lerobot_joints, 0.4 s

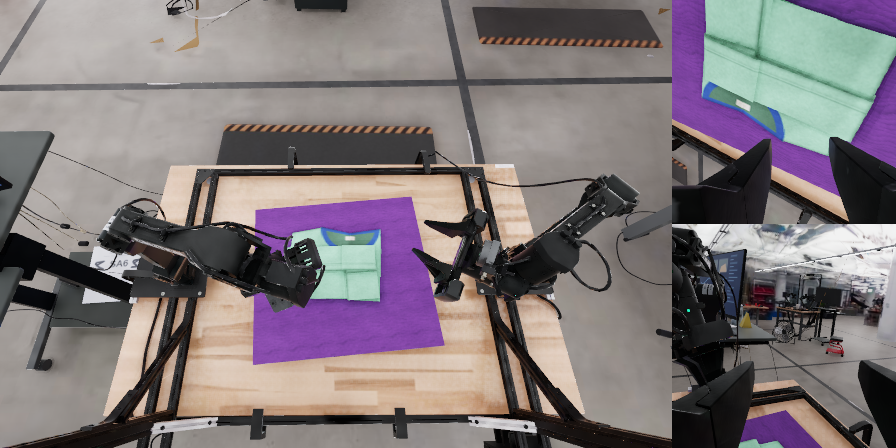R joints 36 55 38 33 60 -20, -32 -155 384, 43 89 14, 89 -44 11, 56. L joints -19 99 105 -82 -22 56, -50 105 264, 29 -32 -90, -24 89 -40, 29. Camera -253 8 928, 42 0 -91, -1 -100 -1
{"right_j1.pos": 36.2, "right_j2.pos": 54.5, "right_j3.pos": 37.8, "right_j4.pos": 33.1, "right_j5.pos": 60.1, "right_j6.pos": -20.3, "right_grip.pos": 70, "left_j1.pos": -18.7, "left_j2.pos": 98.9, "left_j3.pos": 104.7, "left_j4.pos": -82.1, "left_j5.pos": -22.3, "left_j6.pos": 56.4, "left_grip.pos": 36}

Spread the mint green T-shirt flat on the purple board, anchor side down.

{"right_j1.pos": 36.2, "right_j2.pos": 54.5, "right_j3.pos": 37.8, "right_j4.pos": 33.1, "right_j5.pos": 60.1, "right_j6.pos": -20.3, "right_grip.pos": 69, "left_j1.pos": -15.4, "left_j2.pos": 98.8, "left_j3.pos": 101.4, "left_j4.pos": -81.8, "left_j5.pos": -17.6, "left_j6.pos": 62.3, "left_grip.pos": 38}
